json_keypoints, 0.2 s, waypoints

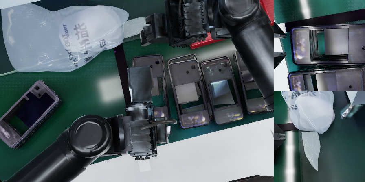R 463 -38 80, 12 42 -90, -9 -90 -43, 0. L 242 -9 77, 1 -16 -99, -14 -98 16, 27. Camera 180 43 1039, 17 -4 -98, -21 -98 0
{"right": {"points": [448.7, -88.0, 187.8, 463.8, -28.9, 84.0, 461.9, -46.9, 75.4]}, "left": {"points": [240.5, 10.7, 195.6, 239.1, -31.4, 80.8, 245.6, 14.2, 73.5]}}

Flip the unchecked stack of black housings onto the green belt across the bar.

{"right": {"points": [447.5, -91.5, 165.7, 460.3, -32.8, 61.4, 458.4, -50.9, 52.9]}, "left": {"points": [240.5, -1.3, 174.9, 239.5, -37.2, 58.2, 245.5, 7.5, 53.2]}}
